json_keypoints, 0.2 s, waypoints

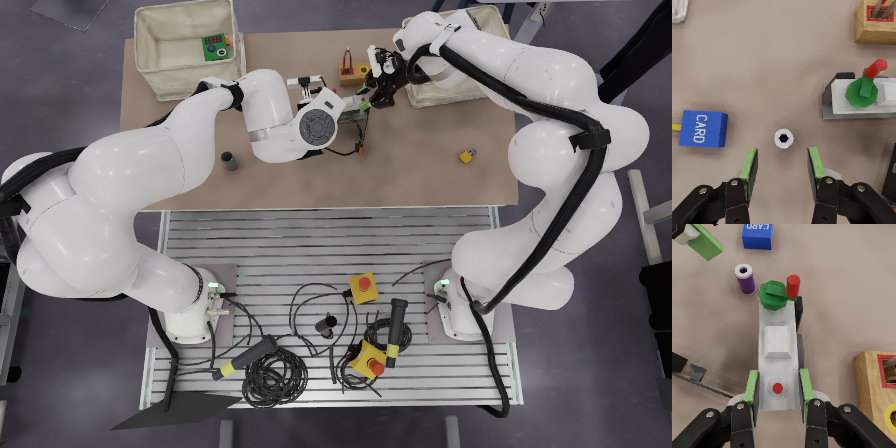R 517 -102 78, -13 69 -71, 98 19 0, 39. L 418 48 105, 50 9 -86, 18 -98 0, 45. Camera -141 -26 1069, 28 0 -96, -1 -100 -1
{"right": {"points": [532.7, -185.3, 163.4, 488.1, -107.4, 78.5, 545.8, -96.5, 78.5]}, "left": {"points": [358.6, 36.8, 208.5, 424.1, 16.0, 104.9, 412.1, 80.3, 105.0]}}

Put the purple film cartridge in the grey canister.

{"right": {"points": [532.6, -185.3, 163.4, 507.0, -103.8, 78.5, 526.7, -100.1, 78.5]}, "left": {"points": [390.7, 41.9, 225.6, 433.9, 16.7, 111.7, 422.2, 81.4, 111.9]}}
